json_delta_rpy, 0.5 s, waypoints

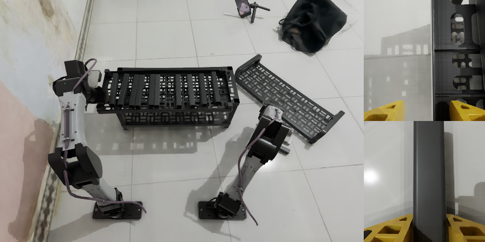R 306 -502 13, -31 -45 -84, -84 55 2, 22. L 413 302 246, 52 1 -85, 3 -100 0, 35. Camera -117 -35 940, 51 -1 -86, 0 -100 2

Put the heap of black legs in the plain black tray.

{"right": {"position": {"x": 1.1, "y": 14.0, "z": 65.5}, "rotation": {"roll": -2.0, "pitch": -0.8, "yaw": 4.3}, "grip": 0.20}, "left": {"position": {"x": 0.1, "y": 0.3, "z": 0.1}, "grip": 0.36}}
